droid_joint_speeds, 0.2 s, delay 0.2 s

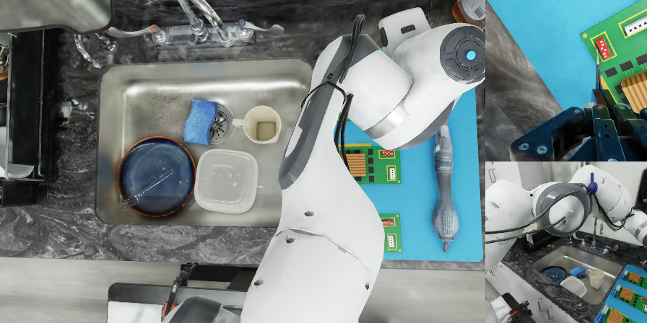R joints -30 43 0 -78 16 130 -102, 691 -352 69, 24 10 -97, -86 48 -16, 4. Camera 444 -185 865, 8 13 -99, 2 -99 -13

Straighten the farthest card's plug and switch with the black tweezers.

[0.31, 0.06, -0.22, 0.03, -0.55, 0.08, 0.03, 1.00]
